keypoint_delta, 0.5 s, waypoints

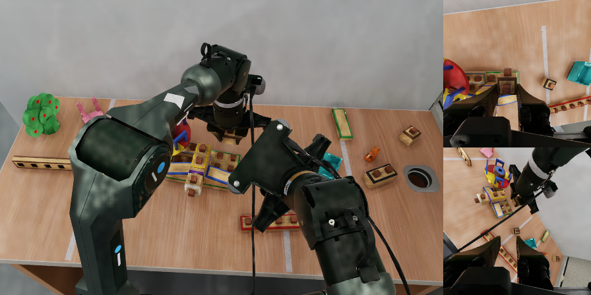R 94 510 307, -11 77 63, 61 -45 65, 27. L 17 608 465, 5 99 10, 98 -2 -21, 31. Camera 712, 0 81 58, 100 0 0

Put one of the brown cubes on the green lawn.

R500500500497502497503498503 L510527501461502486521500473
